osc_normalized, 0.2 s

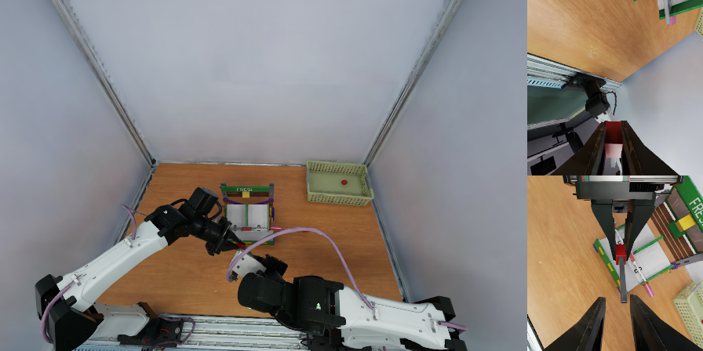R 140 -34 289, 65 42 -63, 75 -48 46, 22. L 203 13 247, -8 -76 -64, 76 -47 45, 13. Camera -51 -64 895, 63 2 -77, 3 -100 0

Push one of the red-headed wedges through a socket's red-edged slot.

[0.008, 0.016, -0.004, 0.004, 0.000, -0.002, 0.49, 0.239, 0.189, 0.022, 0.045, 0.107, 0.120, 1.00]
